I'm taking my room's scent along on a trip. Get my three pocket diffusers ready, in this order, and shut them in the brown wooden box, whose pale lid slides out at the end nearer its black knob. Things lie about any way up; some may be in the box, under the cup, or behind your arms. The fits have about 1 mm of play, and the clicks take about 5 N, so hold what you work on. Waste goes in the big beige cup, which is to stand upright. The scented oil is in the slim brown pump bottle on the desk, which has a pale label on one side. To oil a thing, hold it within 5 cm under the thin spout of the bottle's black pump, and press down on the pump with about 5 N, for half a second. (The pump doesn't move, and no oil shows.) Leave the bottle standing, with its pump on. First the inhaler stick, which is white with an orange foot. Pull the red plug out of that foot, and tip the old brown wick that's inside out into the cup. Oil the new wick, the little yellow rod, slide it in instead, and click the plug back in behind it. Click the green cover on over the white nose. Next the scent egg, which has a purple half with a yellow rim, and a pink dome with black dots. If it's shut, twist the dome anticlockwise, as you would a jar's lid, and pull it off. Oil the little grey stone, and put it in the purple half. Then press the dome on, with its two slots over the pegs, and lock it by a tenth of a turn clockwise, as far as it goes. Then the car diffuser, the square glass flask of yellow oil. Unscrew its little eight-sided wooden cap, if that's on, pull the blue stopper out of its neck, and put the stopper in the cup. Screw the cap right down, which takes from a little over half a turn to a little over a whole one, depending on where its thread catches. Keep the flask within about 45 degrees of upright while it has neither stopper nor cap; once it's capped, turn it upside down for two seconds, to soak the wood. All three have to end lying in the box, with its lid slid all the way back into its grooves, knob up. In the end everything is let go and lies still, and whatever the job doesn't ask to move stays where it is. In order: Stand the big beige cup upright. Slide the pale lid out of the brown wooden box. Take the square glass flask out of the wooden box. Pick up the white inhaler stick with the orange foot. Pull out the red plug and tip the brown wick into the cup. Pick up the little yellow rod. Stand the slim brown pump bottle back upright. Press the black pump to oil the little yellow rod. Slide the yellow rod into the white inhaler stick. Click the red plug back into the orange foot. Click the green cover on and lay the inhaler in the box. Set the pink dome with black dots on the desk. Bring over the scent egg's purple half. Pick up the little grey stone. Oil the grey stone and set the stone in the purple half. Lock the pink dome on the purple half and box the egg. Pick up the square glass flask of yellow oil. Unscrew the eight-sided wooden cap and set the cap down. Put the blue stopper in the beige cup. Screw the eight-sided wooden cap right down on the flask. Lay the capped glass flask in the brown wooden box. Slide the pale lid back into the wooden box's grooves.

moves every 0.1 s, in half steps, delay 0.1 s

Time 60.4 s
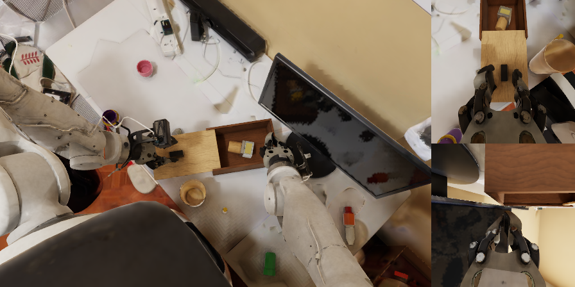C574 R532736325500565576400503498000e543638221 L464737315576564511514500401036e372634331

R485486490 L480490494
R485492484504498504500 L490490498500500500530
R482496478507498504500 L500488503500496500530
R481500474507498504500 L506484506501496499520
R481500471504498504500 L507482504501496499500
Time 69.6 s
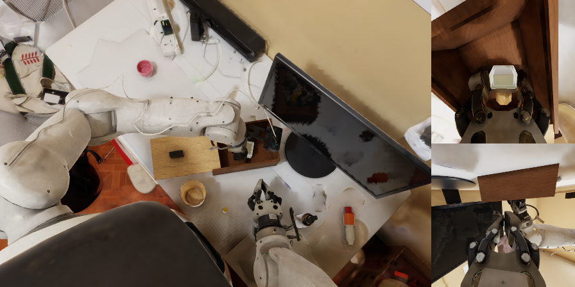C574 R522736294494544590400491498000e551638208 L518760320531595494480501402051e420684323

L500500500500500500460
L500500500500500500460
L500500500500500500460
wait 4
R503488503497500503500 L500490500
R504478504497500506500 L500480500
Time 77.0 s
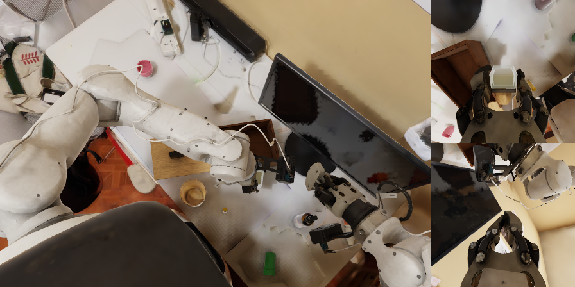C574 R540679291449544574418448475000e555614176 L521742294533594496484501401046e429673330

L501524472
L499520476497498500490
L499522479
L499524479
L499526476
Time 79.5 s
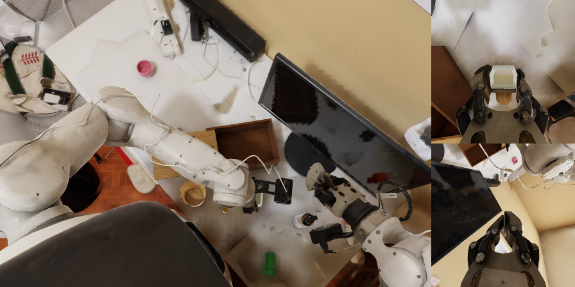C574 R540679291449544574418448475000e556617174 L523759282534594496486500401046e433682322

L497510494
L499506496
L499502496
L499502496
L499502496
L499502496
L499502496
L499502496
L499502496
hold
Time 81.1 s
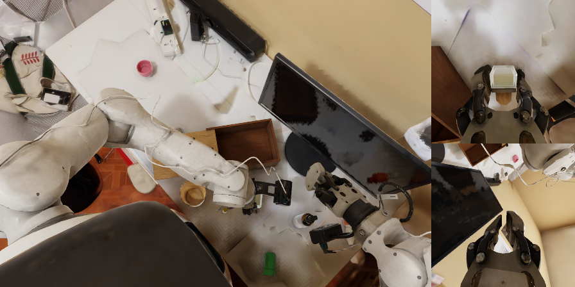C574 R541680291451544575419446478019e556618173 L523761281534594495486500401054e433682321

R510522487493518518516 L499500501500500500505
R512524486493518518505
R512524486493518518500
R513524488493518518500
R513524488493518518500
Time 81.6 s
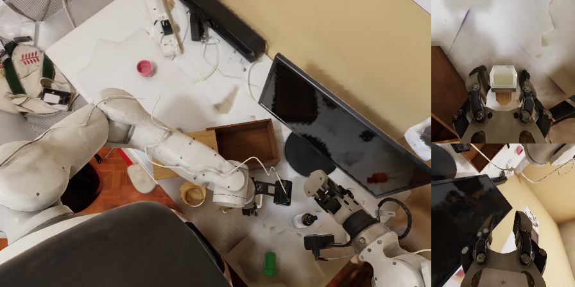C574 R545685288457542580426433495043e556620169 L523761281534594495486500401065e433682321

R510520487493516515500 L496488501
R507516490494514511500 L491478503
R506514492495512513500 L491470503
R507514490495512513500 L493468504
R506514492496510510500 L496472504
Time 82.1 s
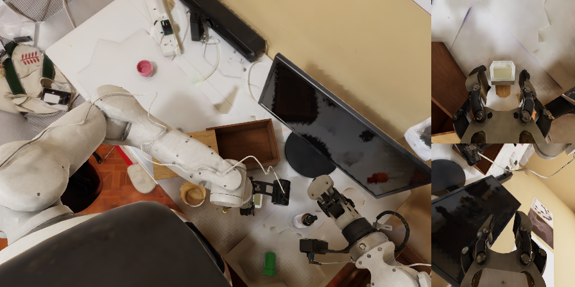C574 R548689285463541583435425508043e556622166 L520757281533594495486500401066e432681323

R504514493496510510500 L496472504
R507514493495512513500 L493470504
R507516490495514513500 L493468504
R507516490494514511500 L493468504
R504514493496510510500 L496472504
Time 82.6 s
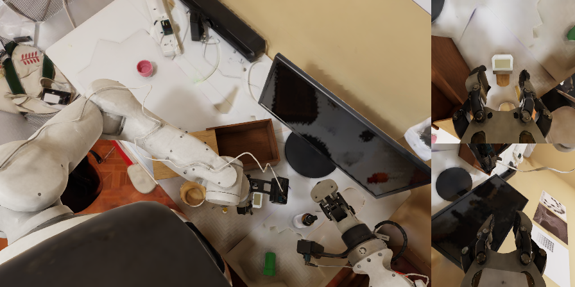C574 R551693284468542585444419518043e556624164 L518751282533594495486500401066e430679325

R509516492495512513500e500516486 L500484503
R513522488494518517500 L503492503
R512522486493518518500 L501496501
R510520487493518518500 L501496501
R513522488493520518500 L501496501
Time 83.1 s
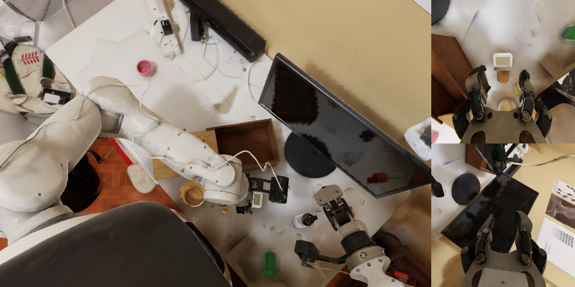C574 R555697281475543587458414530043e556627160 L518748282534594495486500401066e429678326

R513524488493518518500 L501498504
R510524487493518518500 L501498504
R513524488493520518500
R512522486493518518500
R512522486494518517500
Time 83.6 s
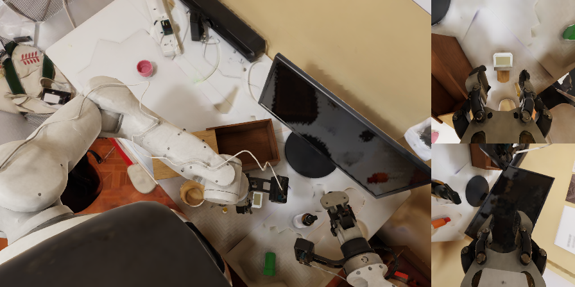C574 R559703278483545588478412541043e556629158 L518748282534594495486500401066e429678326

R513524488493520515500
R512526486491520517500
R510522487493518518500
R513522488493518518500
R513522488493518518500
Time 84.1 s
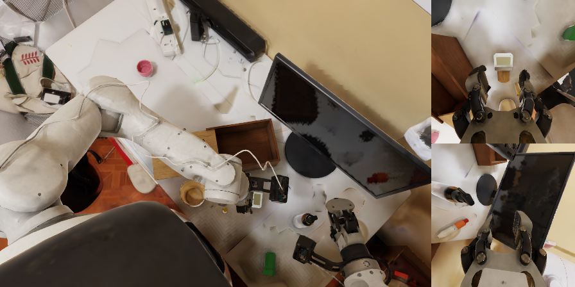C574 R563709275491549587499413549043e556631156 L518748282534594495486500401066e429678326

R513522488493520518500e497516489
R516522488494520517500e497516489
R512520489494518517500
R513522488493518518500
R516522488493520518500
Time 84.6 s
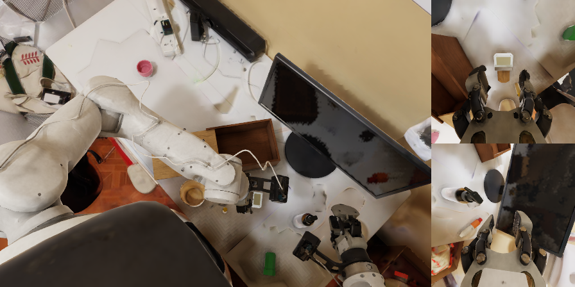C574 R566714272497554584522418553043e555634154 L518748282534594495486500401066e429678326

R519522488493520515500
R516522488493520515500
R516522488493520518500
R516522488493518518500
R517522489493518515500
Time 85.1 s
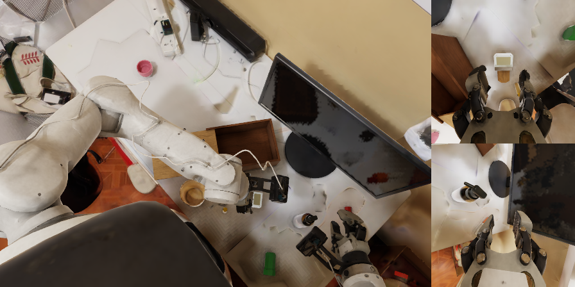C574 R570720268502560580544427553043e555635154 L518748282534594495486500401066e429678326

R517522489493520515500
R514522489491520517500
R514522489493518518500
R514522489494518517500e499514499
R516524488493520515500e499516499
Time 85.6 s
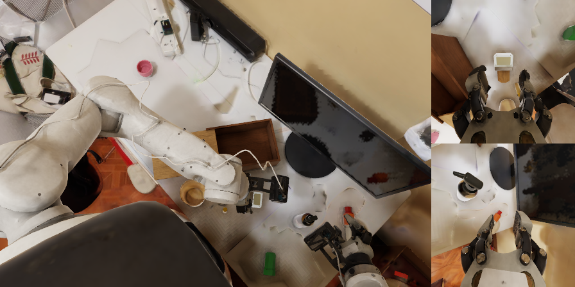C574 R574726265506566575563439548043e555637154 L518748282534594495486500401066e430678327

R516524488491520517500
R516522488493520518500
R516520488494518517500 Le507492504
R516522488493518515500 Le507492504
R516524488491520517500
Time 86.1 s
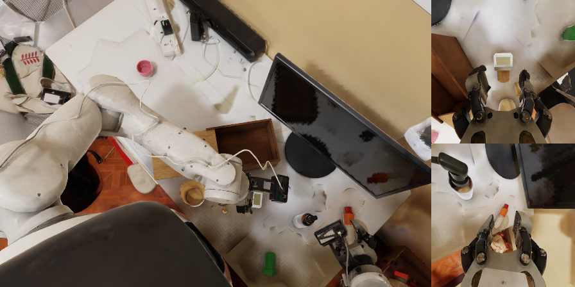C574 R578732261508572569579453539043e556640155 L518748282534594495486500401066e430677327

R513522490491518517500
R514522489493518515500
R517522489494520517500
R516524488493520518500
R514522489493518515500
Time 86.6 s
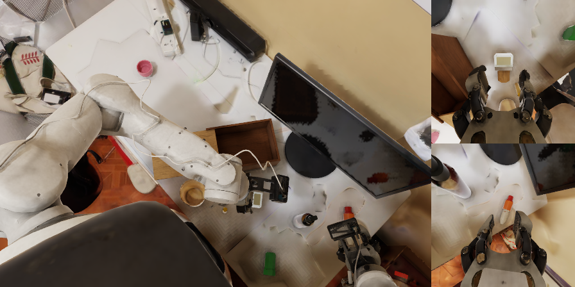C574 R582738258508577563591469526043e556641157 L518748282534594495486500401066e430677327

R513520490493516513500
R511518492493514513500
R510514493494512511500
R509512495496512510500
R509514495496510510500
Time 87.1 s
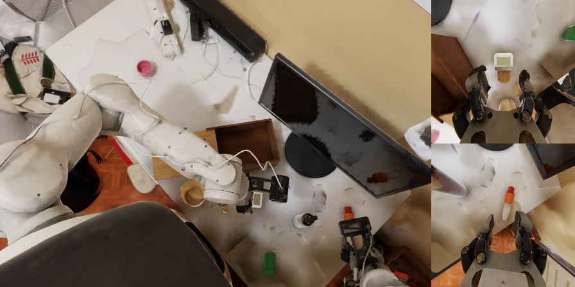C574 R585742255507582557597481515043e557643160 L518748282534594495486500401066e430677327

R509514495496510510500
R509512495497510508500e499514501
R504510496498508507500e499512501
R504508496498508507500
R506506494497506506500
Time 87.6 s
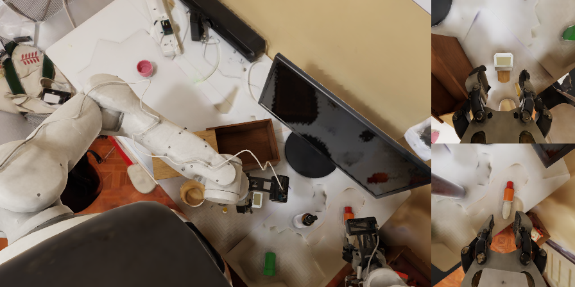C574 R587745254505584555599489507043e557645161 L518748282534594495486500401066e430677327

R504508496496504504500
R504508499497506506500
R504508499497506506500
R504508496497506506500
R504508496497506506500
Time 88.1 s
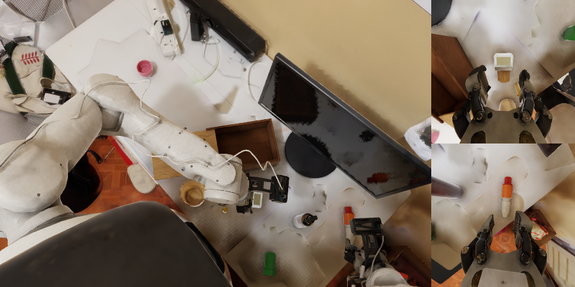C574 R588747253504585552600494502043e557645162 L518748282534594495486500401066e430677327

R504508496497506506500
R504508499497506506500
R504508499497506506500
R503508497497506506500
R501504499
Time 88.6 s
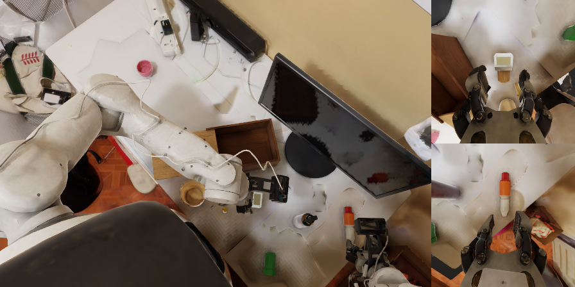C574 R589749252502587550600499497043e557646164 L518748282534594495486500401066e430677327

hold
hold
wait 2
R501508507
R503518514
R500528520
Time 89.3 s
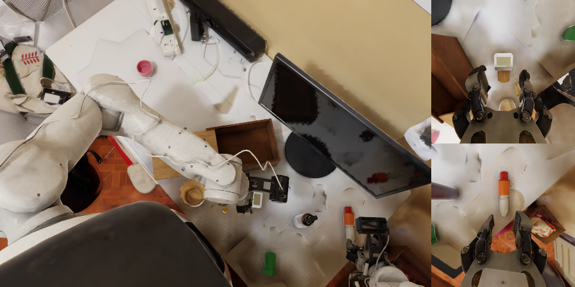C574 R590750252502587549600500496043e557647165 L518748282534594495486500401066e430677327

R498532521
R498524516
R500520511
R501518510
R498518510
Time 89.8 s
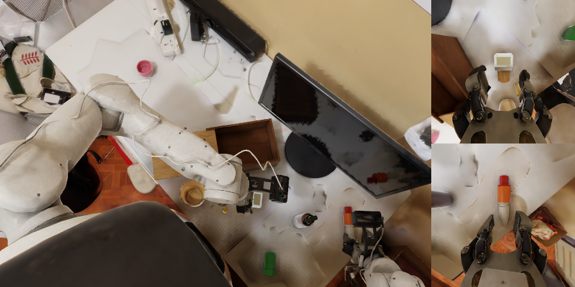C574 R590756256502587549600500496043e557651171 L518748282534594495486500401066e430677327

R498510507
R500508506
R501510507
R500514508
R498514507
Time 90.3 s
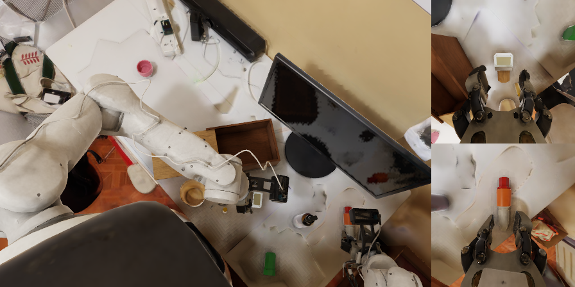C574 R590759258502587549600500496043e557653174 L518748282534594495486500401066e430677327

R498512507
R498506504500502500460
R500502503501502501460
R500500500500500500469
R500500500500500500477
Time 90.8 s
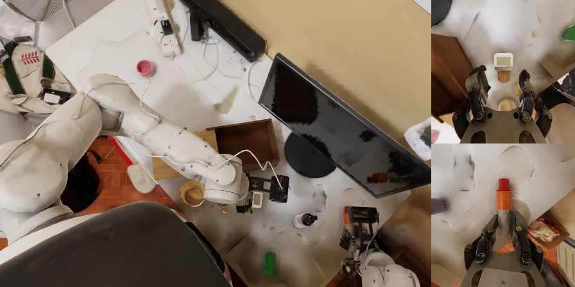C574 R590761259502587549600500495024e557654176 L518748282534594495486500401066e430677327

R500500500500500500477
R500500500500500500477
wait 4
R500488500 L499490501497504500475
R500476500 L497478503494508500475
R501468501 L498470507493508498484
R503478503 L500480506496504498500
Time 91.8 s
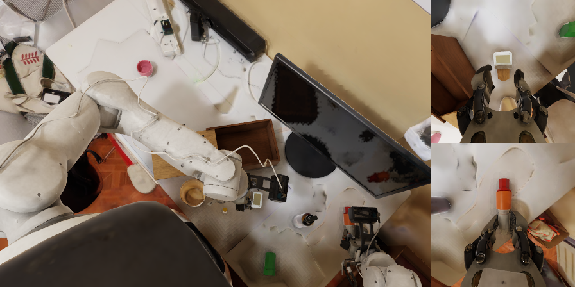C574 R590758259502587549600501495024e557653174 L517746282533594491482497402043e429676328

R499478501 L498482504496504498500
R493474501501498499490 L497476503492508500500
R493468504 L498470507492508500500
R493468504501496499490 L500470508493506498500
R494468506 L497470506493508498500
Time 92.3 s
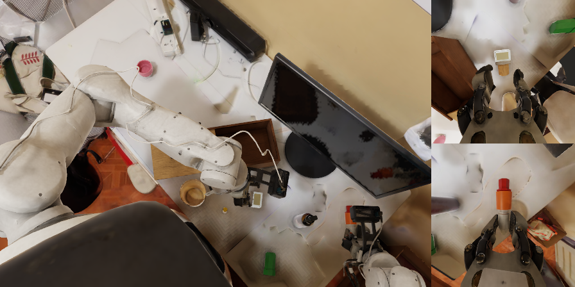C574 R588752259502587550600500496024e557649171 L516740283532593484477491403042e426673331

R494468506503498500490 L497472508493508498500
R496476504 L500480506496504498500
R491480503503498497490 L500482506496504498500
R486478505503496497490 L497478503493506498500
R481474507504494499490 L498474507493506498500
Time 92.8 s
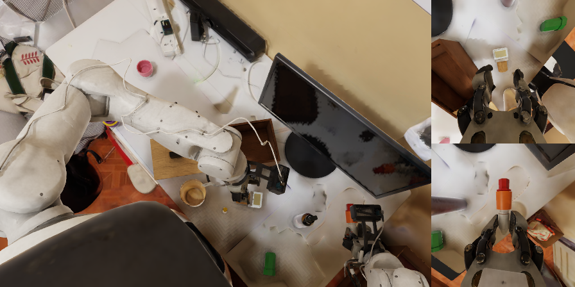C574 R586746260501586551600499498024e558647168 L515735284532592477472486405042e424671333

R486472505504494499490e498498480 L498474507494508500500
R484474504503494497490e498498480 L498474507494508500500
R481474507504496499490 L498476507493506498500
R479476507503494500490 L497476508493506498500
R490478507 L498482507
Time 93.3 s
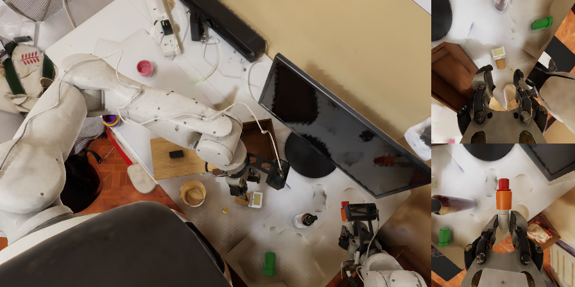C574 R582741261500585553600498503024e557645165 L514729285530590468465480408042e422668335

R489478505503496497490 L501482507497504500500
R486476505503496497490 L498480504494506500500
R483474505504494499490 L498476510493506498500
R484472507504494499490 L496478510494506500500
R484472507504496499490 L497478508494506500500
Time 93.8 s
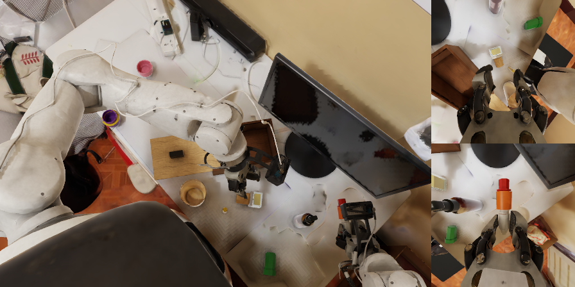C574 R578736263498584555600497507024e557643163 L513725285529588463461475411042e420667336

R483472508503496497490 L498476507494506500500
R484474507503494497490 L498476510494506500500
R489480505504496499490 L500482508496504498500
R489480505504496499490 L500484508496504498500
R484476504503496497490 L498480507494506500500
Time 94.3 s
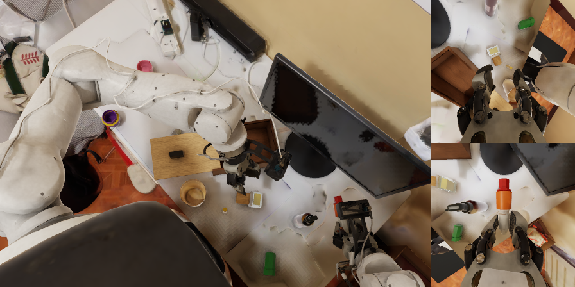C574 R574730264497582557599496511024e557641160 L512720287527586456456470415042e419664337

R481472507503494497490 L498476510494506500500
R483472508504494499490 L498476510494506500500
R484472507504494499490e497504486 L497478508494506500500e498478510
R483474505503494497490e496504484 L500478508493506498500e500476511
R480476505504496499490 L498478510494506500500
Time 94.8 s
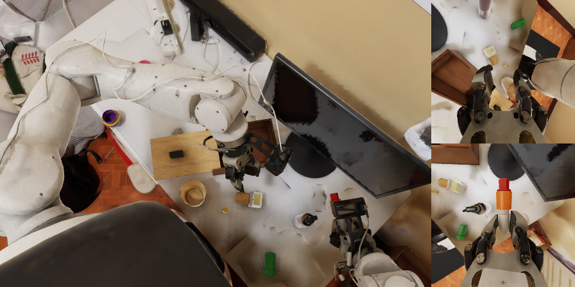C574 R570724265496581559599494516024e556640158 L511714287524583449451465420042e419662339

R484482504 L498484507
R486482505504496499490 L498484507496504498500
R481480507504494499490 L496478507493508498500
R479478507504492499490 L497474511493508498500
R479478507506494497490 L498472510493506498500e503476509
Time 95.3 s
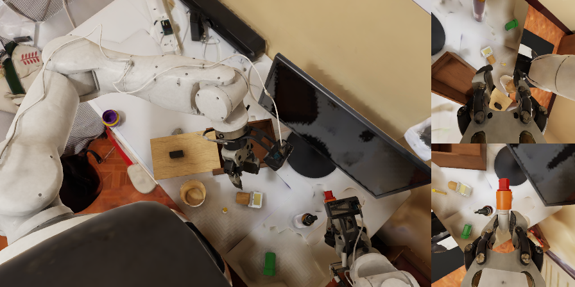C574 R566720266494579561598493519024e556640156 L510710288521580444447461425042e419659340

R479478507506494497490 L498474510494506500500e503474509
R476478507506494497490 L497476511494508500500
R481480507504494499490 L497482508494506500500
R480486505504494499490 L500492506
R476488507506494497490 L500496503
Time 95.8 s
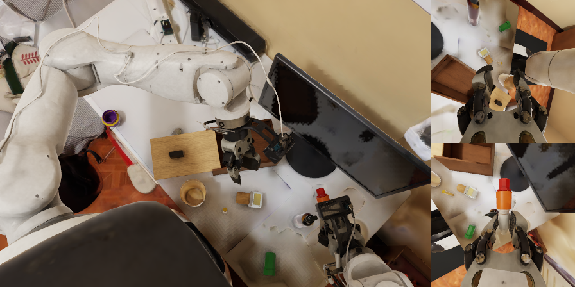C574 R560716268492577563597491524024e555639154 L509704290518576437442456431042e420655341

R470490506507492499490 L501498501e501480507
R470490506507492499490 Le501476507
R470492504507494499490
R469494505506494500490
R482496501
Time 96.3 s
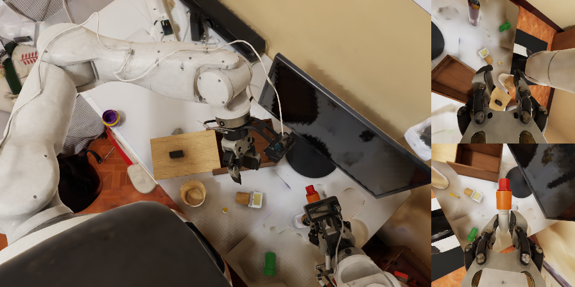C574 R553713270489573567595488529024e555639153 L509703290518576437442457431042e420652342

R482500501504494499490
R474504502506494497490
R466508502506492500490 Le501484504
R466506502506492500490 Le501482504
R469506502506492500490
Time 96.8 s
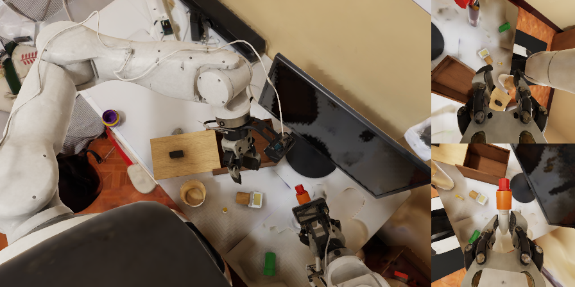C574 R548713271487571569593485533024e555640152 L509703290518575437442456431042e420651342

R469506502506494500490e497518494
R472506502506494500490e497518494
R469506502506494500490
R469508502507494499490
R469508502508492500490
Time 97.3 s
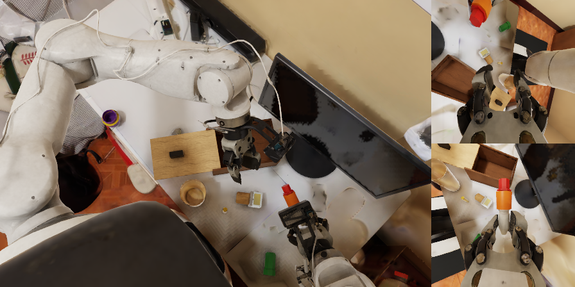C574 R540715272483567572591482538024e554643152 L509703290518576437442457431042e420650343

R467510501506492500490
R470510501506494500490 Le500486503
R467510504506494500490 Le500486503
R469510502506494500490
R473506501504494502490
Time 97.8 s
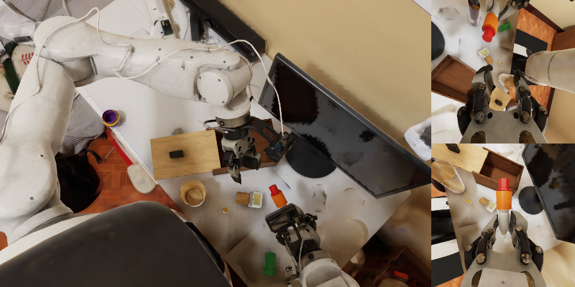C574 R534717272479563575588479542024e554645152 L509703290518576437442457431042e420648343

R477506499504494502490
R477506502504494499490
R476508501
R477504502504496502490
R482504501504496502490
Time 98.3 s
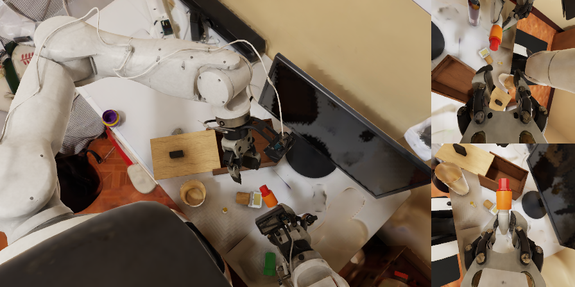C574 R529718273476560576587478545024e554647153 L509703290518576437442457431042e420648343

R483506500503496500490
R486504500
R484502501503496500490
R486502503
R487504501503498500490
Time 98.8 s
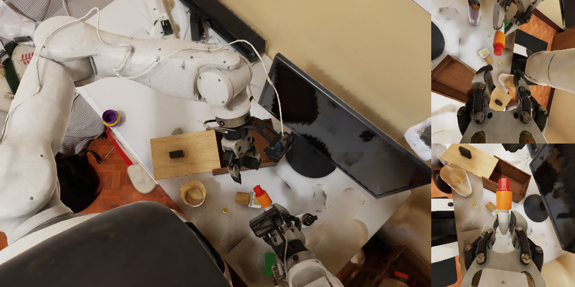C574 R525719273474558577585477547024e554648153 L509703290518576437442457431042e420648343

R489504500 Le500488503
R486504500503496500490 Le500488503
R486502500
R487502501
R487504501503498500490
